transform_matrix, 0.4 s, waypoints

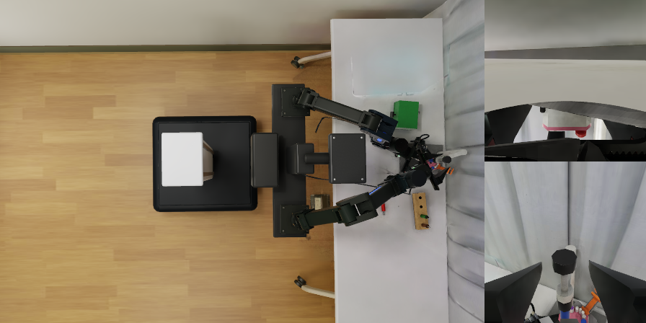R 536 -1 286, 89 43 -18, 43 -90 -1, 56. L 566 0 48, 90 -42 -15, 42 91 0, 84. Camera -266 -50 1983, 2 2 -100, 100 1 2
right matrix: 0.165 0.432 0.887 0.536 0.074 -0.902 0.425 -0.001 0.983 -0.005 -0.181 0.286; gripper: 0.056
left matrix: -0.132 0.424 0.896 0.566 0.065 0.906 -0.419 0.000 -0.989 0.003 -0.147 0.048; gripper: 0.084

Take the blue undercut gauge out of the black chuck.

right matrix: 0.114 0.502 0.858 0.511 0.060 -0.865 0.498 -0.038 0.992 -0.005 -0.128 0.282; gripper: 0.040
left matrix: -0.119 0.421 0.899 0.526 0.059 0.907 -0.417 0.020 -0.991 0.003 -0.133 0.067
